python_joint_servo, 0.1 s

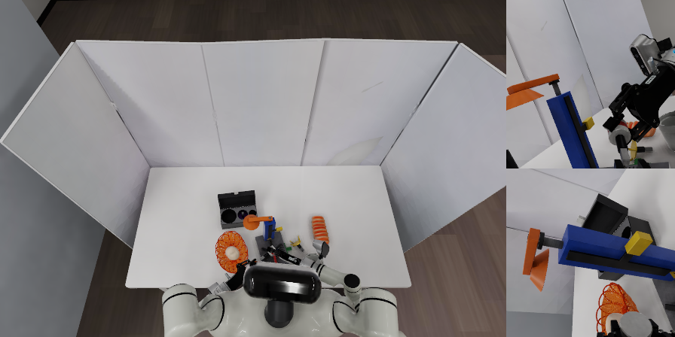R joints -18 113 -119 -91 98 43 -20, 260 -2 123, 46 82 -34, 2 -39 -92, 32. L joints 28 -120 110 51 44 74 -4, 212 66 109, 68 -73 -6, -70 -62 -36, 19. Camera -84 42 1311, 52 3 -85, 2 -100 -2
right.servo_j([-0.319, 1.967, -2.072, -1.589, 1.702, 0.754, -0.351])
right.gripper.move(0.032)
left.servo_j([0.481, -2.092, 1.921, 0.888, 0.774, 1.287, -0.061])
left.gripper.move(0.019)

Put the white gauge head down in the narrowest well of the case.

right.servo_j([-0.310, 1.950, -2.093, -1.598, 1.713, 0.722, -0.348])
right.gripper.move(0.020)
left.servo_j([0.478, -2.082, 1.951, 0.891, 0.740, 1.276, -0.043])
